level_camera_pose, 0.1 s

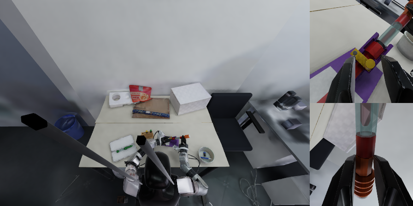R 237 893 416, 16 2 99, -58 -81 10, 17. L 126 937 426, 91 22 36, 43 -47 -77, 26. Camera 1019, 0 75 66, 100 0 0
R559723354516502599442419510017 L532734357591522536543453423026

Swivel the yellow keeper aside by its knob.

R559723354516502599442419510000 L530736358590523536543454422026
